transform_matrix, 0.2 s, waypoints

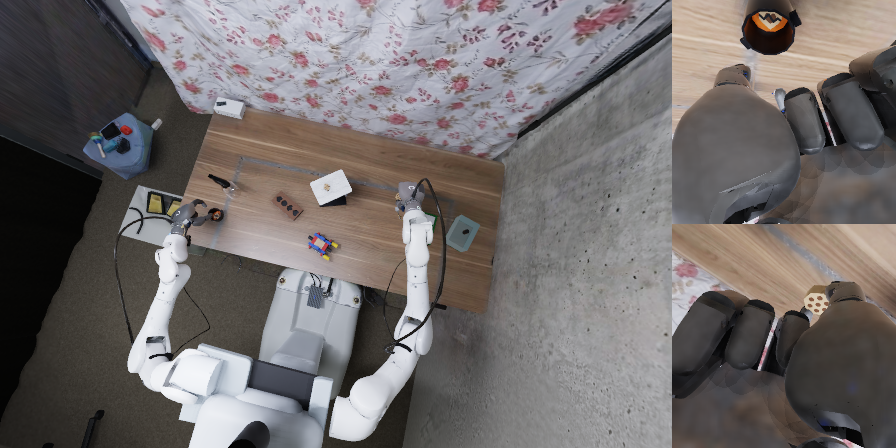R 693 -245 214, 7 -1 -100, -99 8 -7, 23, tips -26 -154 233, -25 -186 233, 0 -139 141, 17 -145 132, 34 -150 121. L 464 524 114, 26 -23 -94, 59 81 -3, 36, tips -43 146 235, -42 192 234, -8 139 139, 10 147 132, 30 150 125. Camera 310 -83 1305, 19 5 -98, 25 -97 0
right matrix: -0.076 -0.995 0.067 0.693 -0.997 0.076 -0.008 -0.245 0.002 -0.067 -0.998 0.214; gripper: 0.023; thumb: -0.026 -0.154 0.233; index: -0.025 -0.186 0.233; middle: 0.000 -0.139 0.141; ring: 0.017 -0.145 0.132; little: 0.034 -0.150 0.121
left matrix: -0.765 0.590 0.257 0.464 0.545 0.806 -0.228 0.524 -0.342 -0.035 -0.939 0.114; gripper: 0.036; thumb: -0.043 0.146 0.235; index: -0.042 0.192 0.234; middle: -0.008 0.139 0.139; ring: 0.010 0.147 0.132; little: 0.030 0.150 0.125

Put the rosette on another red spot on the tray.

right matrix: -0.160 -0.985 0.058 0.693 -0.987 0.159 -0.015 -0.286 0.005 -0.060 -0.998 0.179; gripper: 0.000
left matrix: -0.765 0.591 0.256 0.464 0.546 0.806 -0.229 0.524 -0.342 -0.036 -0.939 0.115; gripper: 0.039; thumb: -0.042 0.147 0.235; index: -0.042 0.190 0.234
